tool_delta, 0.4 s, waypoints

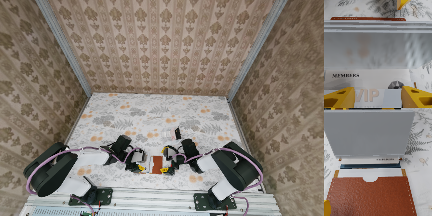R 14 801 296, -90 42 7, 6 -2 100, 92. L -95 813 280, 76 65 -7, -5 -5 -100, 42. Camera 837, 1 76 65, 100 -1 0

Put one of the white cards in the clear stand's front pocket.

R496489496504499501501 L504494490505462502499
